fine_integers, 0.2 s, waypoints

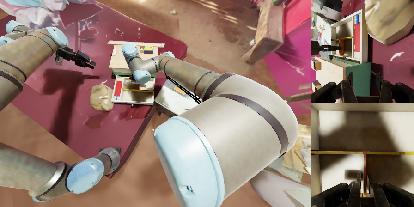R 551 100 50, 0 0 -100, 8 100 0, 16. L 633 419 160, -6 -70 -71, 5 71 -71, 50. Camera 180 -2 680, 30 -3 -95, -3 -100 2
55089,9987,4984,1264,31373,13,1591,63350,41871,16013,-1095,-28711,11882,4997

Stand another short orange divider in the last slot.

54340,9905,7018,1420,31342,33,2032,63339,41880,16024,-1096,-28723,11856,4987
